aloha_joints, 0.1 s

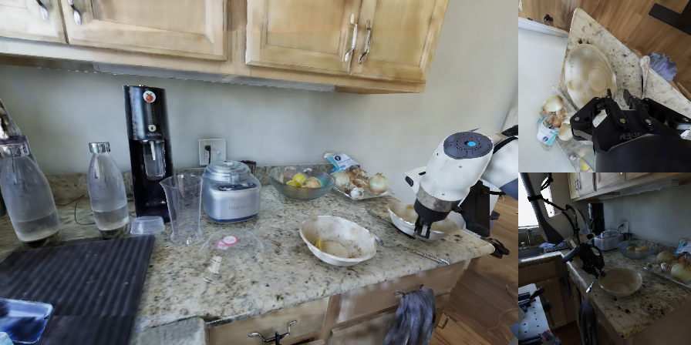R joints -29 5 36 -156 -86 148 56, 403 -7 57, 30 -47 -83, -41 72 -56, 34. Camera 89 679 398, 87 -39 -31, -39 -92 5
[-0.510, 0.095, 0.630, -2.715, -1.495, 2.590, 0.982, 0.38]

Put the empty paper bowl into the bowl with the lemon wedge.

[-0.510, 0.125, 0.622, -2.701, -1.513, 2.557, 0.980, 0.39]
